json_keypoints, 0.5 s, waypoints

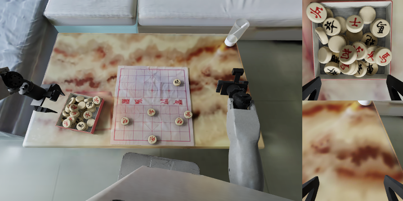R 599 -289 123, 80 -9 -59, 0 -99 15, 89. L 344 544 148, -2 -34 -94, -100 6 0, 89. Base. Head 8 68. Camera 154 66 822, 37 5 -93, 15 -99 0
{"right": {"points": [503.0, -277.8, 194.0, 599.2, -234.7, 114.7, 599.0, -342.7, 131.2]}, "left": {"points": [347.1, 584.6, 261.2, 290.1, 546.7, 148.5, 398.8, 540.4, 148.3]}, "base": [0.0, 0.0, 0.000], "head": [0.139, 1.192]}

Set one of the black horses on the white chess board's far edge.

{"right": {"points": [503.0, -277.8, 193.9, 599.1, -234.7, 114.5, 599.0, -342.8, 131.0]}, "left": {"points": [334.2, 542.3, 250.2, 275.2, 541.7, 132.2, 370.2, 486.9, 136.0]}, "base": [-0.1, 0.0, 0.000]}
